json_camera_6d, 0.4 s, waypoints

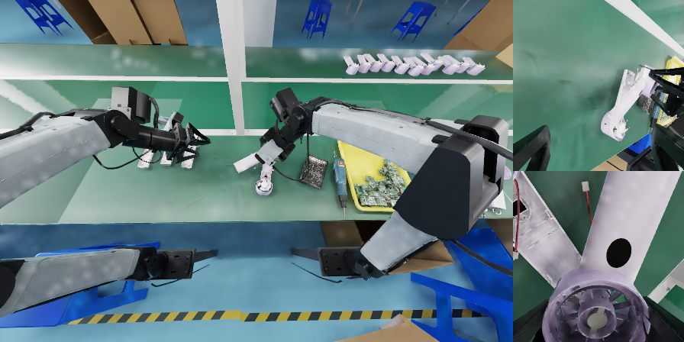R 49 -77 553, -36 25 90, -72 -69 -10, 64. L -186 -78 475, 64 4 77, 69 -46 -55, 76. Camera 545, 2 -46 -89
{"right": {"position": [0.049, -0.077, 0.553], "rotation": [-0.595, 0.683, -0.424, -0.720, -0.687, -0.096], "gripper": 0.064}, "left": {"position": [-0.186, -0.078, 0.475], "rotation": [-0.333, -0.885, 0.326, 0.694, -0.464, -0.551], "gripper": 0.076}}

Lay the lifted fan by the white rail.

{"right": {"position": [0.018, -0.108, 0.512], "rotation": [-0.428, 0.755, -0.497, -0.562, -0.653, -0.508], "gripper": 0.060}, "left": {"position": [-0.155, -0.078, 0.439], "rotation": [-0.353, -0.806, 0.476, 0.483, -0.592, -0.645], "gripper": 0.076}}
